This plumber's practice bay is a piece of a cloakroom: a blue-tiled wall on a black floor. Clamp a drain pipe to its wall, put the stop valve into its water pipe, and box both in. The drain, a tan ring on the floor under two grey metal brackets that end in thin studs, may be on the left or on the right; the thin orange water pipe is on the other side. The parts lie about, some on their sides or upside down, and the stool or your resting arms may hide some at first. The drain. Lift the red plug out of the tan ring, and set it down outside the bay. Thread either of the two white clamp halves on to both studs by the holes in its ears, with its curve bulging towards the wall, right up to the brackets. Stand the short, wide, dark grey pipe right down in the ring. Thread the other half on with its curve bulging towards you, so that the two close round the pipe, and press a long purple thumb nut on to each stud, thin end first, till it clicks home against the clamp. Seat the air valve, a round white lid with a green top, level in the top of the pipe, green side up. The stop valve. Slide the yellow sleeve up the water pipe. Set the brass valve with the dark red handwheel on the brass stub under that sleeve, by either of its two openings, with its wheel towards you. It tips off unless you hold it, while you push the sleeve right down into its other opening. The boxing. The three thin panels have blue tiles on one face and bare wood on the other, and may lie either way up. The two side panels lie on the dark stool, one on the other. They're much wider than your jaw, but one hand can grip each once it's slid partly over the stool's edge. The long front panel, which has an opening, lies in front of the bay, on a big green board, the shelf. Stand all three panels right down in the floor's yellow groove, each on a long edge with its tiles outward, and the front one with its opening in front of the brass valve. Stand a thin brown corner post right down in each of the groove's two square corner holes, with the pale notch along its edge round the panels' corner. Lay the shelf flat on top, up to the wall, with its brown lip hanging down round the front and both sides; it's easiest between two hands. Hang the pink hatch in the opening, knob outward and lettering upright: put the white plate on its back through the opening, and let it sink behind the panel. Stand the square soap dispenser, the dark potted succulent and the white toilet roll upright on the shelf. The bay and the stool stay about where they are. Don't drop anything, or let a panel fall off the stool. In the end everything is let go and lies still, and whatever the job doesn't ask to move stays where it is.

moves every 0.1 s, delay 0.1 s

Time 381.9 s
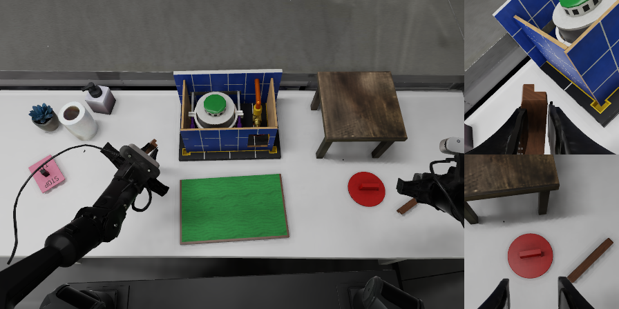C566 R590642301510579561599499486029 L451668329520542588576550459015

L486477507510484483490
L491483507507484481490
L497490507505485480490
L505497506502487479490
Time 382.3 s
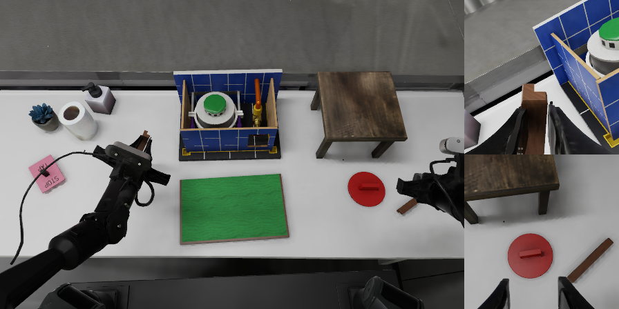C566 R590642301510579561599499486029 L449662331512532594590536477015

L510501507502488479490
L513503506502488479490
L514504505501488479490
L512504504502489481490
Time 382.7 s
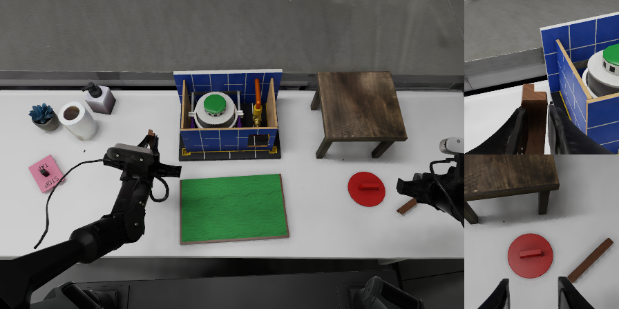C566 R590642301510579561599499486029 L453664333506530595599512490015

L511504503502490483490
L511506505503493488490
L511506507503495493490
L509504507503497497490
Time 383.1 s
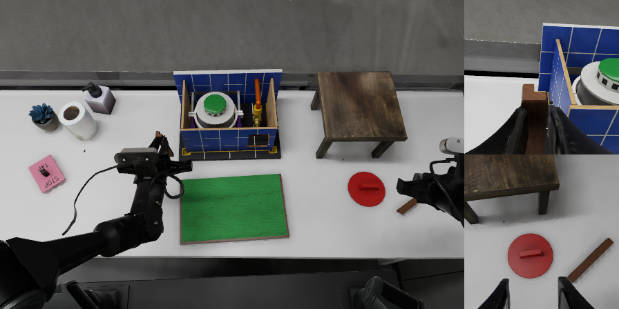C566 R590642301510579561599499486029 L457668334500530595600493502015

L508502507503499499490
L506501507503500500490
L506500507503501501490
L506499506504501502490
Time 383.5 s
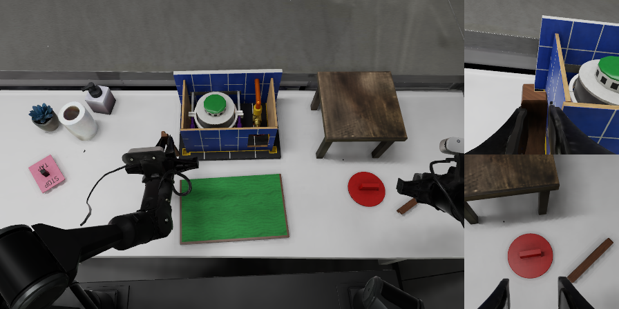C566 R590642301510579561599499486029 L459671335498531595599490505015

L506498507504502502490
L507497507504502502490
L507496506504502502490
L504494505504502502490
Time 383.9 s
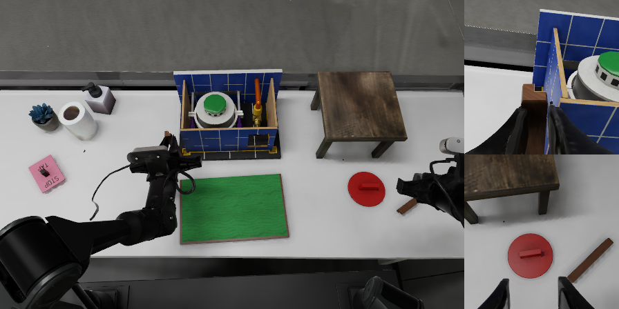C566 R590642301510579561599499486029 L460674337498531595599490506015

L502492503504502502490
L502491502504502502490
L502491502504502502490
L501491502504502502490
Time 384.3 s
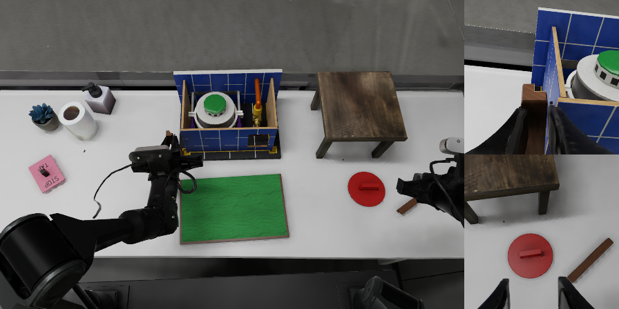C566 R590642301510579561599499486029 L461674338498531595599490506015

L501492502504502501490
L500494501
L499497500
L498499500
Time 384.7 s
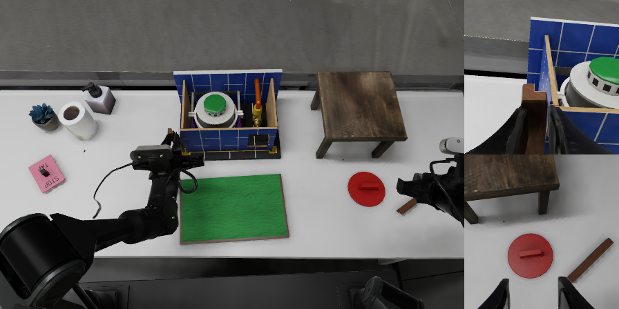C566 R590642301510579561599499486029 L462672338500528596600491503015

L498500500
L498500499
hold
hold
hold
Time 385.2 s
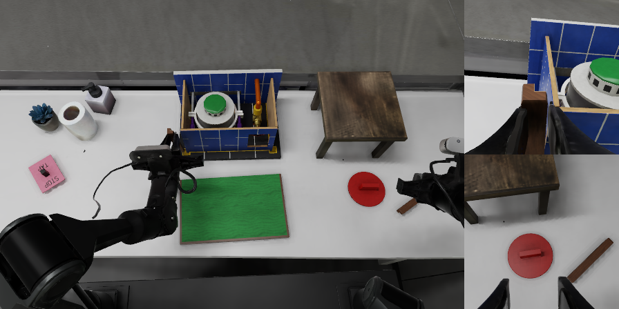C566 R590642301510579561599499486029 L462672338500527596600491503015

hold
L501503501
L503505502
L503506502
L505508503
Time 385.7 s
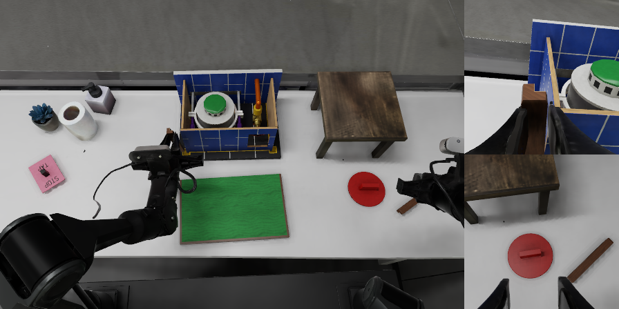C566 R590642301510579561599499486029 L461672338499527596599491503015

L506509504
L507507504
L507506504
L507506505
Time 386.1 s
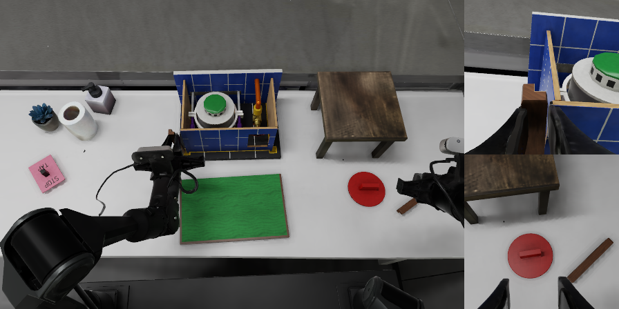C566 R590642301510579561599499486029 L462675339499528596600491504015

L506505504
L507506504
L507506505
L506505504
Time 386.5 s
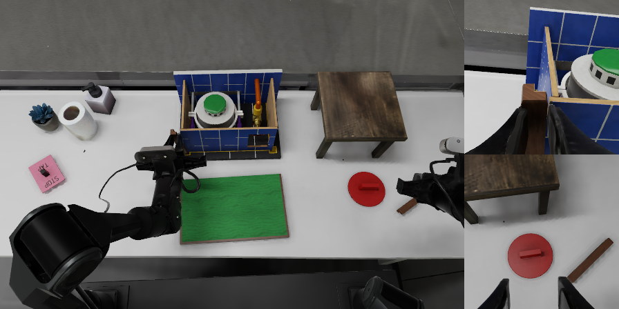C566 R590642301510579561599499486029 L463677340499528596600491504015

L505503503
L504501502
L503500502
L503500502
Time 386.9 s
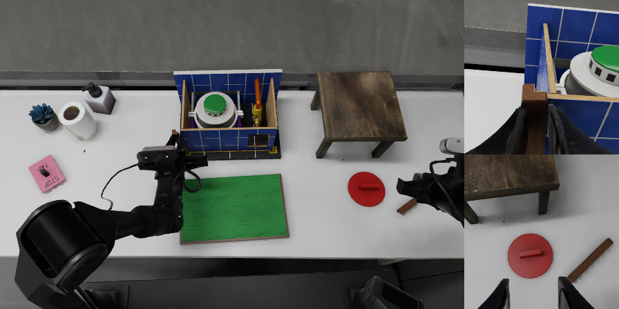C566 R590642301510579561599499486029 L463678340499528596600491503015

L503500502
L503500501
L503503502
L502505502
L502504502
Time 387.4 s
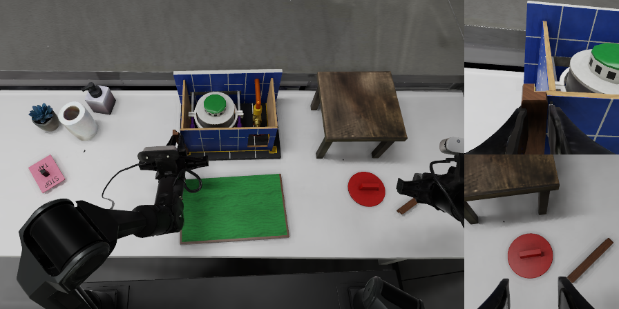C566 R590642301510579561599499486029 L464679341499528596600492503015

L501503500501500501490
L499503499
L499503499499500501490
L499503500498499502490
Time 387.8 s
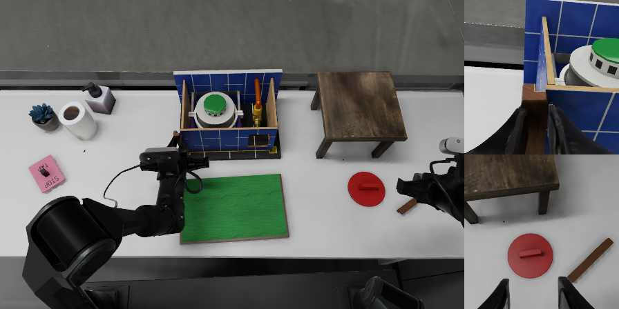C566 R590642301510579561599499486029 L464680341499528596600493503015

L500504501497500503490
L501504502497500503490
L501505502496499503490
L500505503495498503490
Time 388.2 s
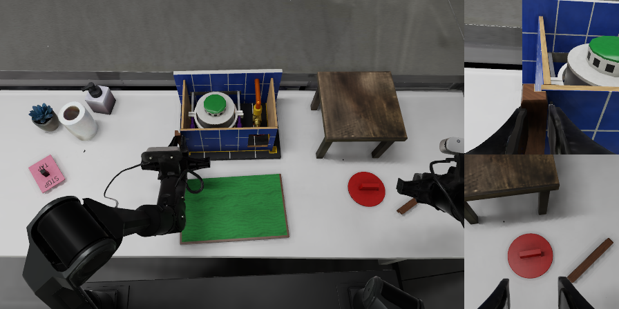C566 R590642301510579561599499486029 L465680341499528596600495502015

L500506503495499503490
L500508503495499502490
L500510502495499502490
L500511503495499502490
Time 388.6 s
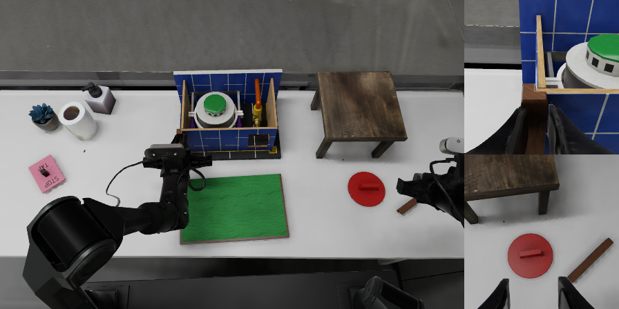C566 R590642301510579561599499486029 L466680342498530595600498503015

L500511502495499501490
L499510501495499501490
L499510500495500501490
L499510499495500501490
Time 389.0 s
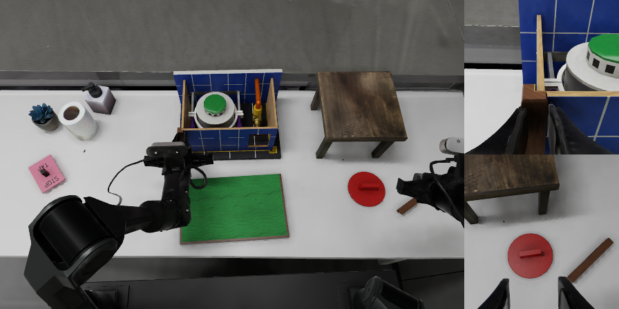C566 R590642301510579561599499486029 L466680343497531595600499504015

L499510499496500500490
L499508499496500500490
L499507499497500500490
L499507499497500500490
R510506506496504502512 L499507499497500500514
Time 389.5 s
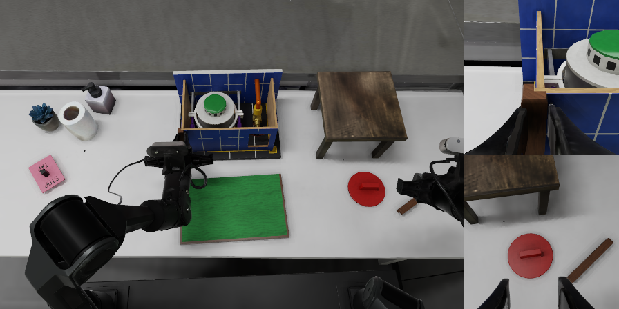C566 R590642301510579561599499486029 L466681343497532595600499504015

R520511512493508504512 L499506499497500500514
R529515516490511505507 L499506499497500500511
R534516518490513505500
R529511514493511504500 L499498499
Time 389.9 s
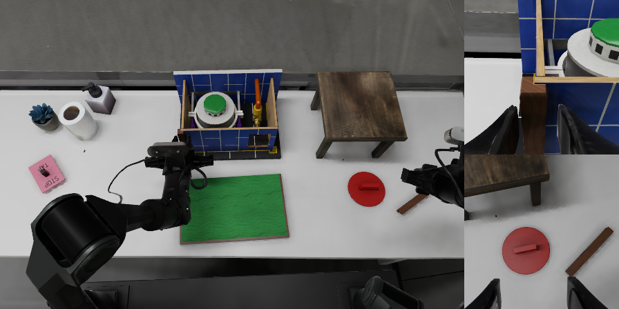C566 R595647304509585552598503478041 L466683343497535594600499504028

R529513512493511503500 L499495491
R531516511492512503500 L500492483
R528513509493510503500 L500492481
R530516507492511503500 L497484481500501498500
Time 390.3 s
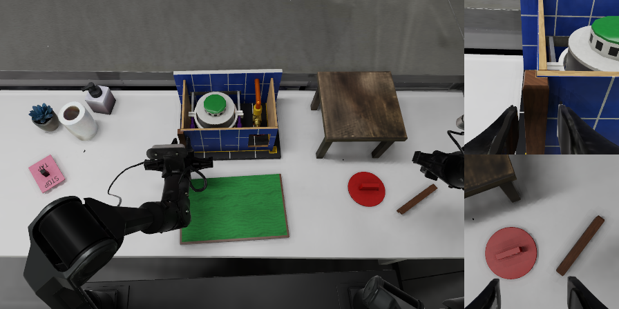C566 R604655310509591540594506465041 L466683340497536593600498504028

R531518506492511503500 L493477482499501496500
R528517504493510503500 L493477483498501495500
R528518502492511502500 L491475490495503492500
R529520500492511502500 L488471496494506490500
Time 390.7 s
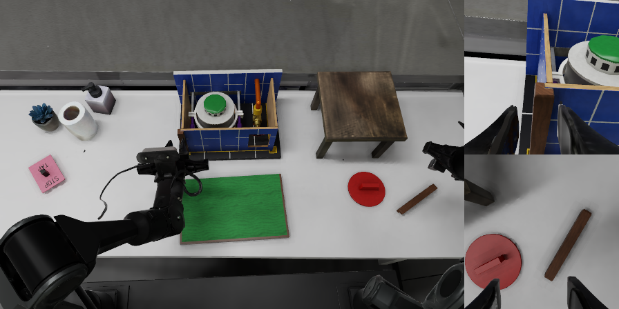C566 R613663313508595530588507453041 L464675336499536593600492505028

R528519499492510502500 L487471501494507490500
R528520497492510503500 L485471503494509492500
R527520495492510503500 L485471504494511494500
R527521494491510503500 L485469505494512494500
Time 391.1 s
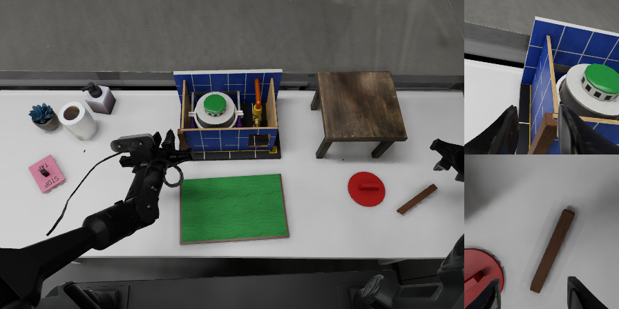C566 R622674315505598519581506442041 L458664336508541591597477501028

R525521492491510502500 L481473501494511498500
R524521490491509502500 L475478496492509502500
R523520488492509502500 L470483493491508504500
R516509489494506501500 L481490494493506504500
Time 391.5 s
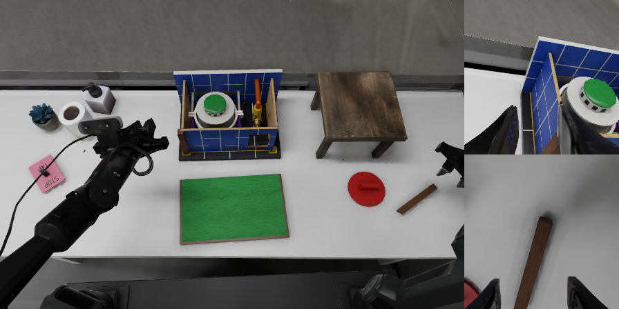C566 R630684315502600509575504434041 L450654337517544588596473495028

R515509488494506501500 L483489490493506503500
R516513486493507501500 L480487485493506503500
R518517484492508502500 L476484483493506503500
R513506486494505501500 L475488479491504503500
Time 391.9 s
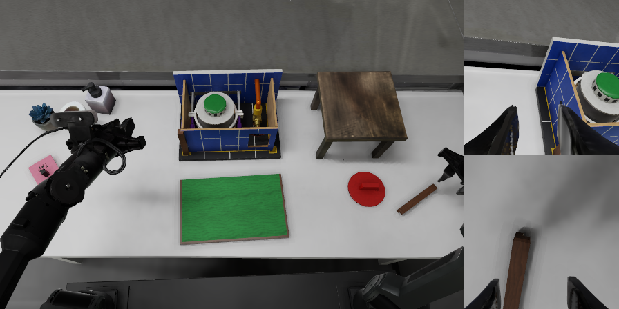C566 R635694314499600502569502427041 L441648334519549585597478491028

R506493489496502499500 L474493476489502505500
R502484492 L473497473488500505500
R501482492 L472501471487498504500
R500482492 L473503470486497503500
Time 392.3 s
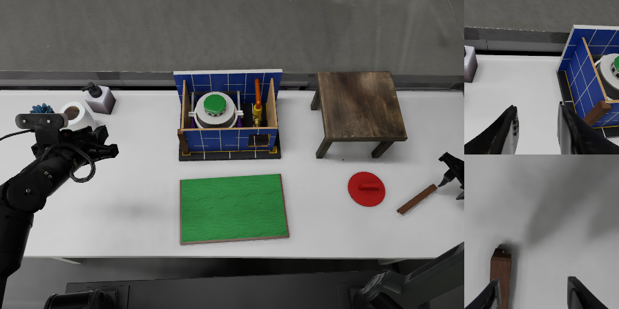C566 R638700312497600497565499424041 L428643325515558580599487492028

R499482492 L474504470486496503500
R499483494 L476505468485494502500
R498487494 L478506467485493501500
R498493496 L481507469486493500500
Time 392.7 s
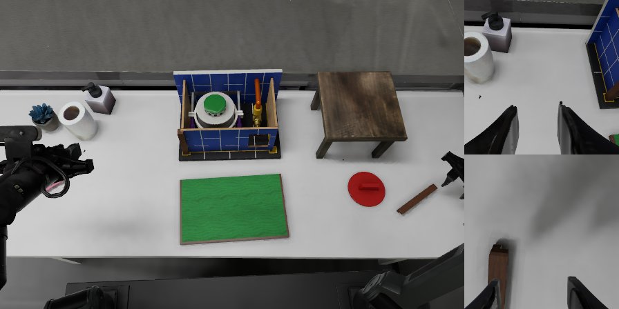C566 R639697311499600497565498424041 L419642315505567574600494498028

R499497497 L488507478489495499500
L492507482490496498500
L494507485491496497500
L495507486492496496500
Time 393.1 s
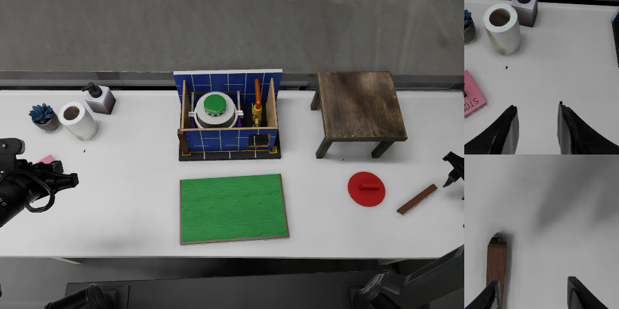C566 R639695310499600496565498424041 L411642305495575566600500507028

L497507488492496496500
L499507490493497495500
L500507492493498495500
L501508494494498495500
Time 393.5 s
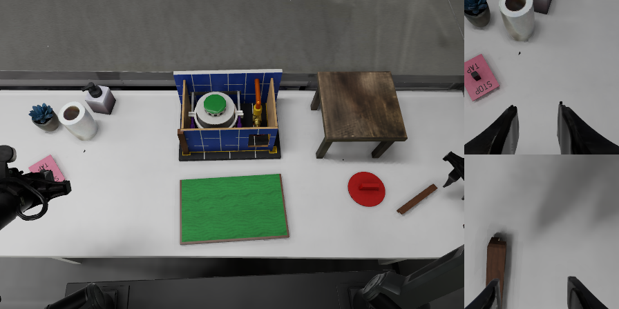C566 R639695310499600496565498424041 L408641300490577563599502512028

L502508495494499495500
L501508495494498495500
L501508496494498495500
L503507498495499495500
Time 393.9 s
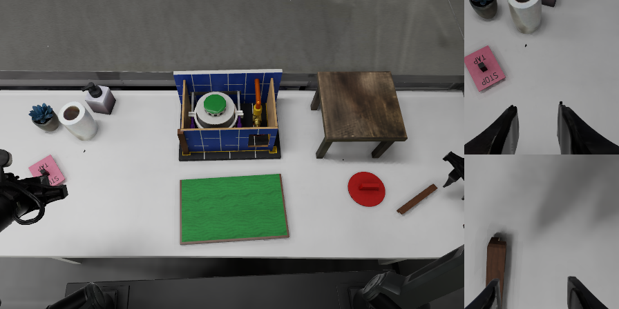C566 R639695310499600496565498424041 L407641298488579560599504515028

L504507500496500494500
L505507502496501494500
L506508503496501494500
L507507504496502494500
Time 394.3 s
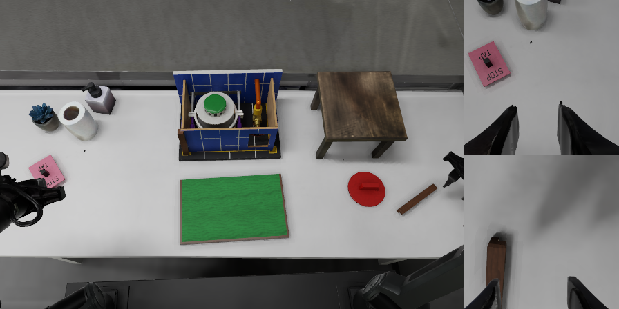C566 R639695310499600496565498424041 L406641297486579559598504517028

L507508503496501494500
L507505503497501495500
L505505503498501496500
L504504502499501497500
